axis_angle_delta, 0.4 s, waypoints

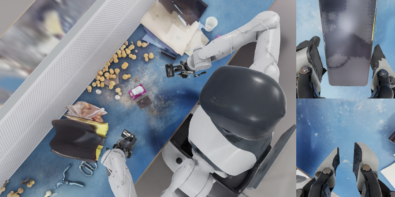R 309 -167 120, 24 25 -94, 71 -70 0, 21. L 287 354 50, 3 -24 -97, -99 -13 0, 70. Camera 231 215 1411, 9 -12 -99, -79 -62 0

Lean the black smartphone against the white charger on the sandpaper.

right position: 0.0 0.0 0.0; gripper: 2.2
left position: 1.1 -5.9 2.4; rotation: 0.43 -0.04 -0.90 26.7; gripper: 2.9
